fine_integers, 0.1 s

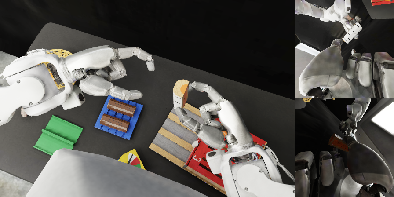R 402 -22 330, 5 99 -10, -100 5 0, 35, tips -46 -75 195, -44 -121 195, -21 -78 98, -2 -81 93, 17 -87 81. L 396 72 381, -6 -95 -31, 100 -7 1, 53, tips -51 69 198, -49 131 197, -19 78 100, 0 81 94, 19 84 83. Camera 197 -11 842, 34 12 -93, 34 -94 0
40202,-2237,33032,-12414,13084,11239,3503,-4565,-7502,19545,-4407,-12081,19483,-2115,-7843,9791,-241,-8120,9257,1702,-8685,8137,39636,7206,38124,15001,13899,-10724,5333,-5059,6859,19822,-4888,13106,19666,-1878,7830,10029,-30,8145,9386,1932,8409,8274

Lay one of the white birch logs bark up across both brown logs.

39905,-1634,33539,-12235,12880,11367,1758,-4564,-7498,19546,-4399,-12061,19479,-2115,-7842,9793,-242,-8122,9255,1700,-8688,8134,39526,6635,38417,14978,13674,-10794,5542,-5038,6907,19815,-4861,13042,19660,-1879,7832,10026,-30,8145,9386,1932,8409,8274
